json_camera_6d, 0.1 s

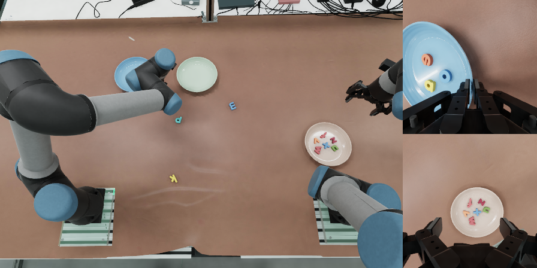R 568 -99 863, 1 33 94, 82 54 -20, 85. L -235 -248 1148, -37 10 93, 78 57 25, 6. Camera 1046, -2 -33 -94
{"right": {"position": [0.568, -0.099, 0.863], "rotation": [0.579, -0.771, 0.266, 0.815, 0.542, -0.203], "gripper": 0.085}, "left": {"position": [-0.235, -0.248, 1.148], "rotation": [0.504, -0.814, 0.288, 0.782, 0.572, 0.248], "gripper": 0.006}}

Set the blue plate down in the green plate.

{"right": {"position": [0.568, -0.099, 0.863], "rotation": [0.579, -0.770, 0.266, 0.815, 0.543, -0.203], "gripper": 0.085}, "left": {"position": [-0.234, -0.252, 1.141], "rotation": [0.499, -0.819, 0.283, 0.787, 0.565, 0.248], "gripper": 0.000}}
